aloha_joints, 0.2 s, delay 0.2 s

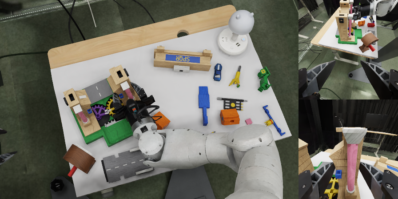R joints -52 -60 -6 -78 53 -22 -53, 493 -61 143, 95 17 -26, 20 -97 10, 56. L joints 73 -26 -65 -77 -16 3 -72, 390 327 222, 15 -61 -78, -97 -25 1, 69. Camera 83 -37 1230, 31 -8 -95, -26 -96 0
[1.282, -0.454, -1.142, -1.352, -0.284, 0.044, -1.258, 0.87, -0.905, -1.055, -0.101, -1.368, 0.924, -0.376, -0.923, 0.70]

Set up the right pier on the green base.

[1.282, -0.454, -1.142, -1.352, -0.284, 0.044, -1.258, 0.88, -0.912, -1.082, -0.103, -1.350, 0.918, -0.373, -0.933, 0.19]
